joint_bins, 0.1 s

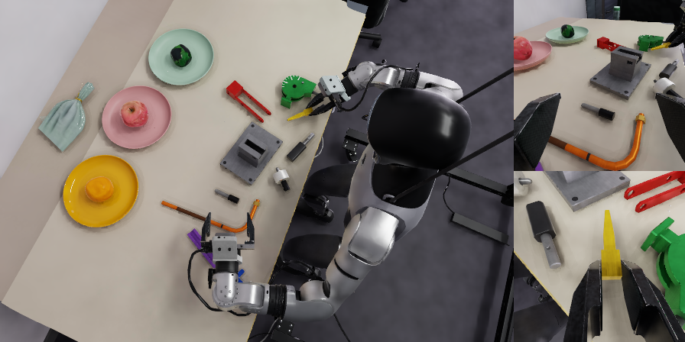R joints 20 -45 -12 -25 26 20 45, 205 -179 39, 58 62 -53, 73 -69 -1, 16. L joints -14 47 17 12 -30 6 -84, 272 189 121, 40 -90 -20, -92 -40 -1, 82. Camera 153 304 972, 12 -27 -96, -91 -40 0

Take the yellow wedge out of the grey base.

130 130 128 129 127 126 127 0 128 128 128 128 128 128 128 255
